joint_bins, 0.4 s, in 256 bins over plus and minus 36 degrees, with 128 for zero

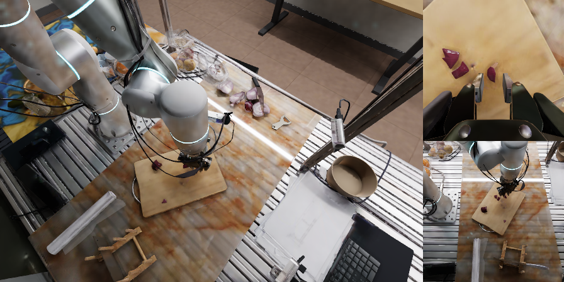R joints 9 -18 13 136 -9 64 -86, 437 75 49, 1 0 -100, 90 43 1, 28. Camera 658 -83 790, -31 34 -89, 75 67 0

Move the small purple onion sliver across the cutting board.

129 125 127 129 126 132 129 73
